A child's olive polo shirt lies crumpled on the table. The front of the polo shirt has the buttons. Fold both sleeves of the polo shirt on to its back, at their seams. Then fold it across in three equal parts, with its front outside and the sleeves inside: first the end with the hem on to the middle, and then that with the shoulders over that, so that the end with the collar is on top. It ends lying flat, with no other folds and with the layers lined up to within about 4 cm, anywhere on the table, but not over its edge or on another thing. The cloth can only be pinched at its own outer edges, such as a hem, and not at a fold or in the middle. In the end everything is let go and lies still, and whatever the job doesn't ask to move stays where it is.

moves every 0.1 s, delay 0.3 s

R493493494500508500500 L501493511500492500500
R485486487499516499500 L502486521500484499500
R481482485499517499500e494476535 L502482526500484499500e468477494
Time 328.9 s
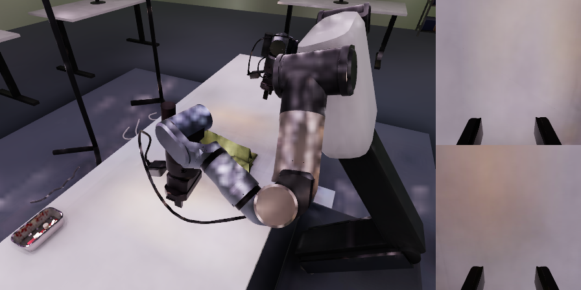C538 R556652543491600503547502588045e618609519 L474646379492600504538499592045e526603339

R482482486500517499500e490475533 L502482525500484499500e467476496
R482483486500516500500 L502483525500484500500
R481483485499516500500 L502483526500484500500
R482482485499517499500e479477526 L503482527500484499500e466477508
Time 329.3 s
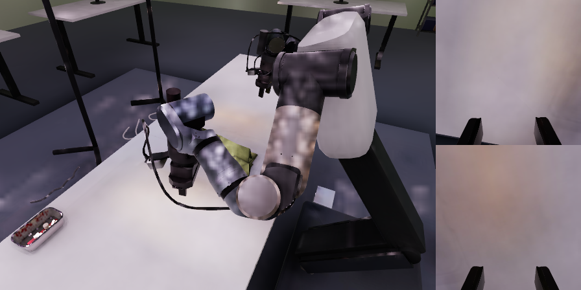C538 R551647538493600503567503574045e615603528 L475641387494600503516498599045e518597338

R482482486500517499500e477475526 L502482526500483499500e466475510
R481482485500517500500 L501482525500483500500
R481482485499517500500 L501482526500483500500
R481482485499517500500e472478516 L502482526500484499500e471478518
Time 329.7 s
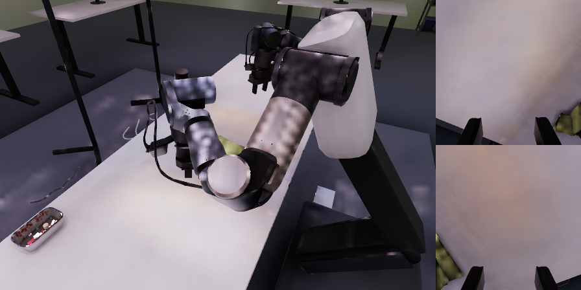C538 R544640532495600503585503553045e608595538 L477634397495600502489498599045e505590340

R481482486500517499500e471476515 L501482525500484499500e473476519
R481482486500517499500 L501482525500483500500
R481482486499518500500 L502482526500483500500
R482483485499518500500 L503482527501483499500e479480525
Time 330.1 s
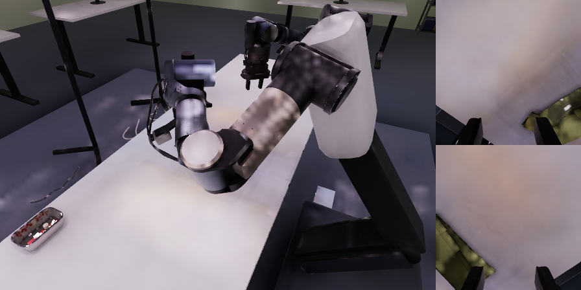C538 R536633525496600503596503528045e597587544 L478627408496600500463498593045e493582348

R482483485499517500500e471478505 L502482527500483499500e481479524
R481482486500517499500e471477503 L500482526500483500500
R481482486500518499500 L502482527500483500500
R481482485499518500500 L503482527501483499500e487481526
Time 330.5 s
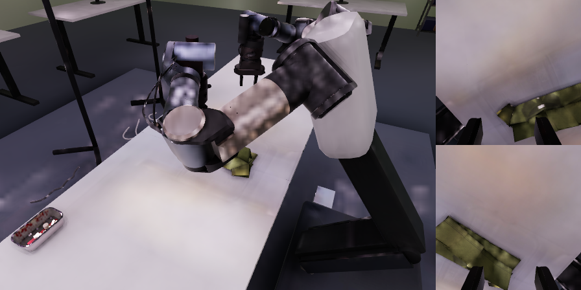C538 R529626519498600502600502501045e584581547 L479620418498600500439499580045e485575357

R481482484499518500500 L502482526501483499500
R481482485499518500500e475479496 L502482526500482499500
R481482485499517500500 L503482527500482499500e492481527
R489490492500509500500 L501489516500491500500
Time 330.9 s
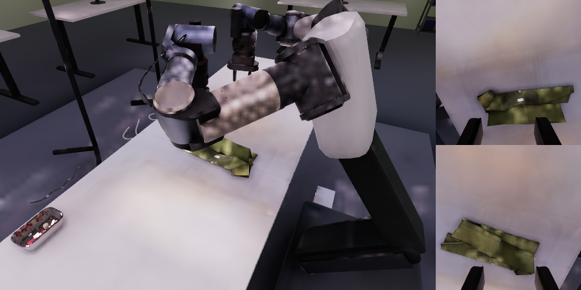C538 R522619513499600501596501473045e573574546 L480613429499600500420499560045e479568368

R497497496 L500496505
Re500495501
hold
hold
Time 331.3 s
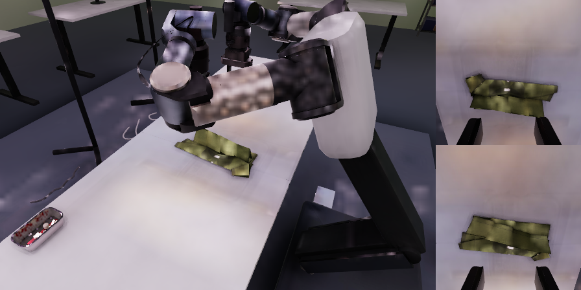C538 R516613508499600500590500456045e565569545 L480608437500600500410500544045e476563376

hold
hold
R500501500e500500500
R498504498499497499500e498502498
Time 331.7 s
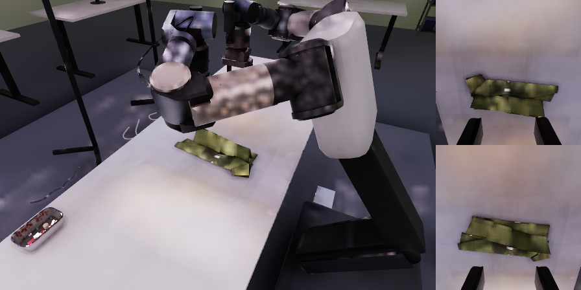C538 R516613508500600500590500456045e565568545 L480608437500600500410500545045e476563376

R497509494499493499500e495505496
R495513490499490498500e492508494
R495517487499486497500e490510492
R494520484499483497500e488512490
R494523482498481497500e487513488
R494525479498479497500e486515486
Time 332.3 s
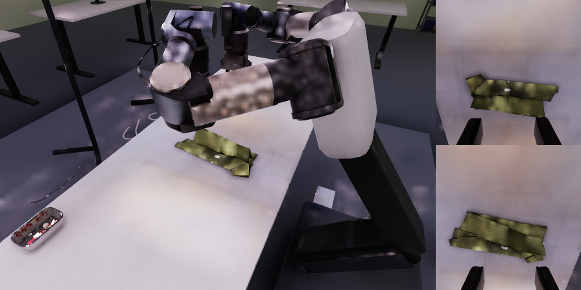C538 R515617505502600499594497467045e563571543 L480608437500600500410500545045e476563376

R495528477498476497500e485516483
R496530473498473497500e484517481
R497532472499472496500e484517479
R498532470499471496500e484517476
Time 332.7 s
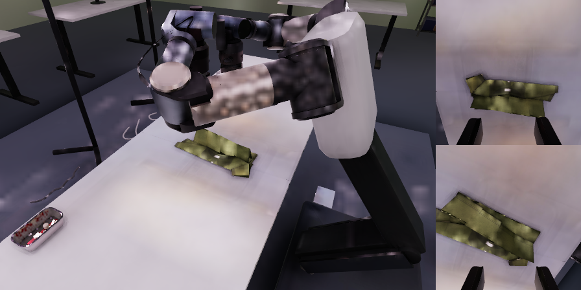C538 R512627498507600498600493497045e557576537 L480608437500600500410500545045e476563376

R500532469499469497500e485517475
R501532469499468497500e486516474
R503531468499468496500e487516472
R504530468499467497500e488515471
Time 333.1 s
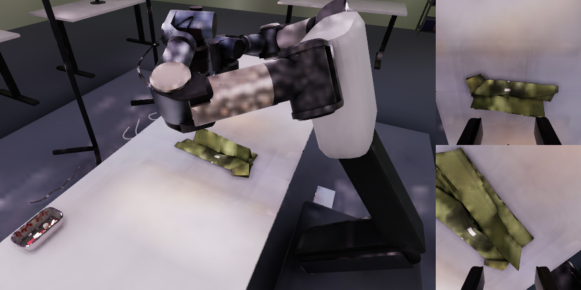C538 R511640486512599500592489539045e551583528 L480608437500600500410500545045e476563376

R505529468499467497500e490513472
R506527470500468497500e491512471
R506524471500468498500e492511471
R506522472500469498500e493510472
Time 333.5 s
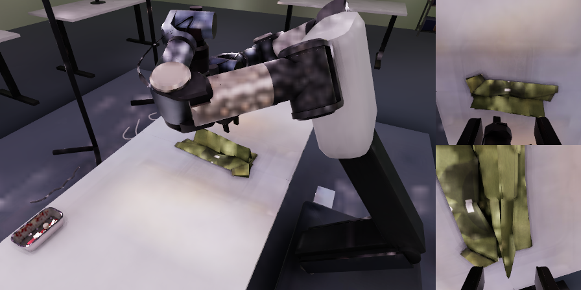C538 R513652473515599506562486577045e546590517 L480608437500600500410500545045e476563376

R506520474501471498500e495508473
R506518476501473499500e496507475
R505515479501475499500e497506478
R504512482501478499500e498505480
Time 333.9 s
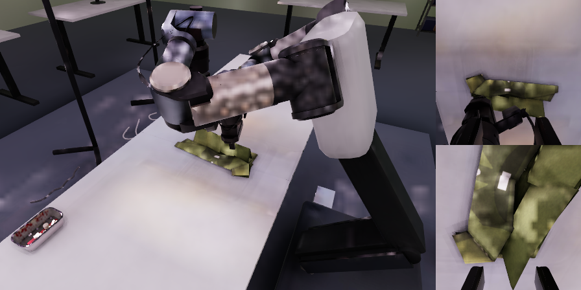C538 R515662461515598513520485597045e543594506 L480608437500600500410500545045e476563376

R503510485501482499500e498503483
R503508488501486499500e499502487
R502506492501489500500e499502490
R500503495500494500500e500501495
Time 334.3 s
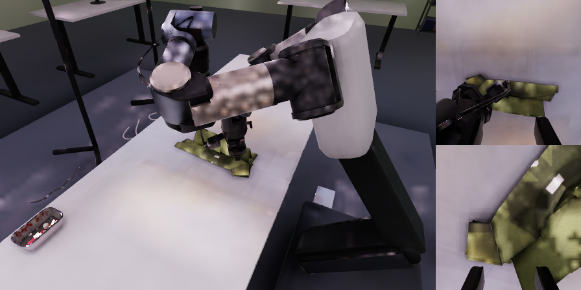C538 R517668453511598518486483598045e542597497 L480608437500600500410500545045e476563376

R500501498e500500498
R499501500
hold
hold
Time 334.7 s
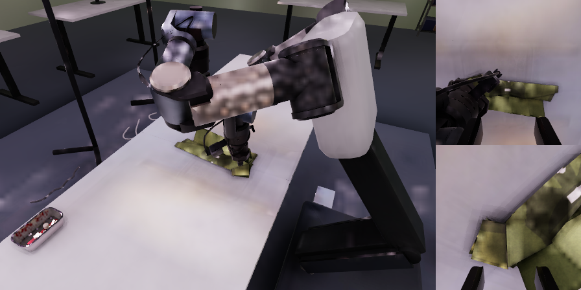C538 R518670450509598520473483595045e541597493 L480608437500600500411500545045e476563376

hold
hold
R500504500500499500480
R500508500499499500480
R500509500499500500487
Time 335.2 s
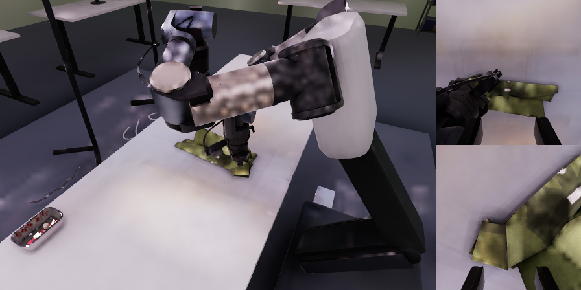C538 R518670450509598520473483595045e541597493 L480608437500600500411500545045e476563376

R500509500e494491502
R500506500e491488502
R498504503500499500500
R499505502
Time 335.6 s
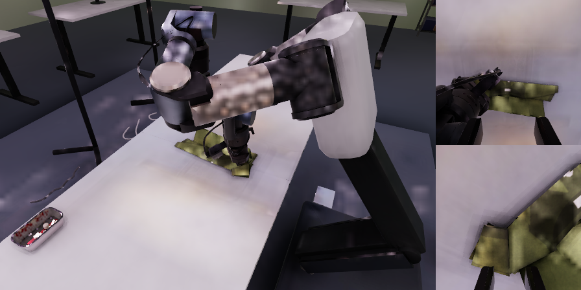C538 R518673449509598519473485595026e542598493 L480608437500600500411500545045e476563376

R500506501499500500500
R500506500
R500505501499500500500e497496502
R500505501e497495502
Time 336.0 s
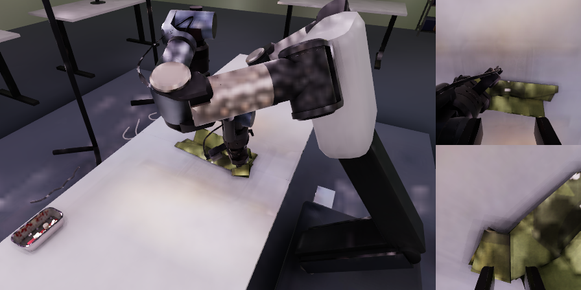C538 R518675449509598518472485595025e540595493 L480608437500600500411500545045e476563376

R499503502
R500503501
R500503500499500499500
R500503500
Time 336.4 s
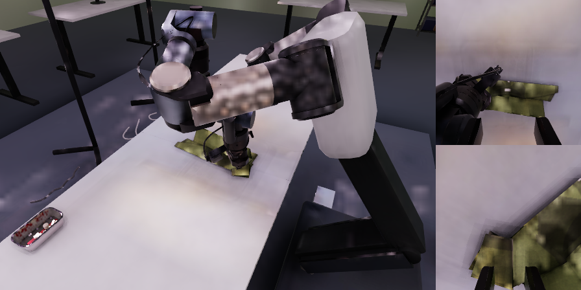C538 R518677449509598516472487595025e539595494 L480608437500600500411500545045e476563376

R500503500
R500503500
R501503500499500500500
R501503500
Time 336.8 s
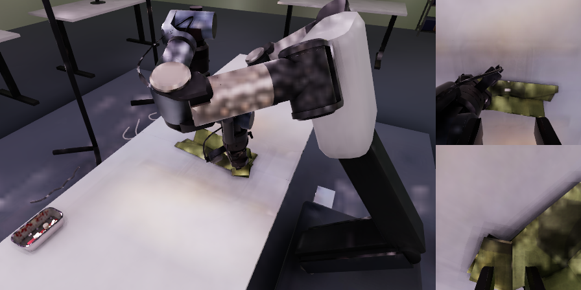C538 R517678449510598516472487595025e539595493 L480608437500600500411500545045e476563376

R501503501
hold
R500502501
R500502500
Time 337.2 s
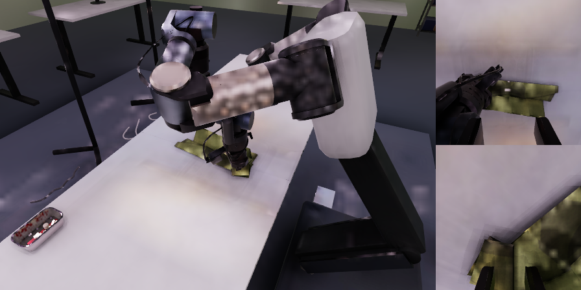C538 R517679449510598515472488595025e540595494 L480608437500600500411500545045e476563376

R500503500
R500503500
R500503501e498497501
R501502500e497496501
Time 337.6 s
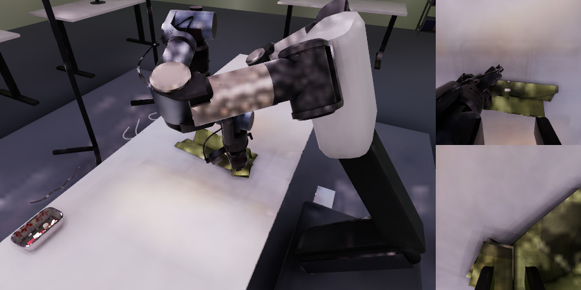C538 R517680449510598515472488595025e540595493 L480608437500600500411500545045e476563376

R500501501500500500474
R500500501499500500474
R500500501500500500487
R500500500500500500488
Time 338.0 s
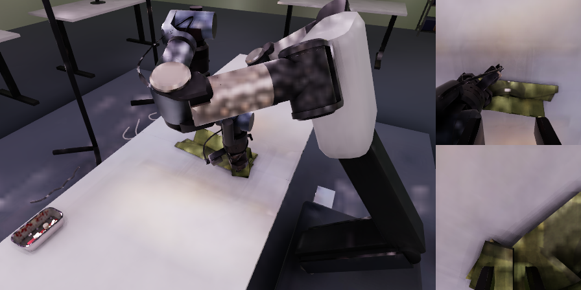C538 R518681449510598515472489595020e539595493 L480608437500600500411500545045e476563376

R500500500500500500488
R500500501500500500488
hold
hold
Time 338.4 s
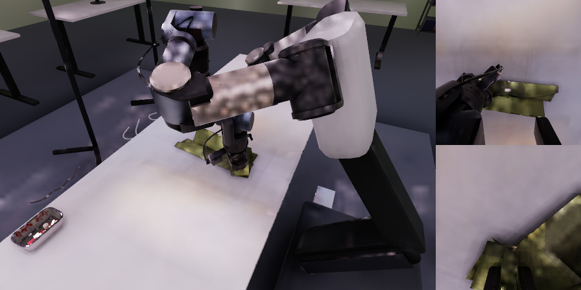C538 R517681449510599514472489595012e539595493 L480608437500600500411500545045e476563376

hold
hold
hold
hold
hold
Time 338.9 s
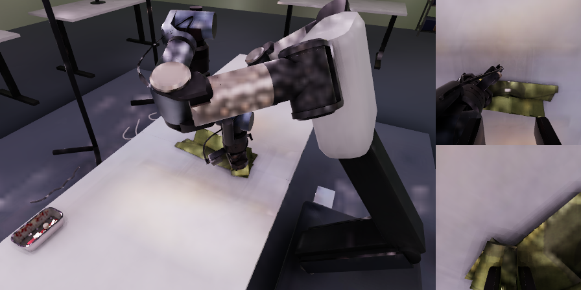C538 R517681449510598514472489595012e539595494 L480608437500600500411500545045e476563376

hold
L501501499500501499500e500500498
L505505498502502495500e501500492
L510509495504504489500e503500484
L514511492506506484500e505500477
L516510492509506481500e507499472
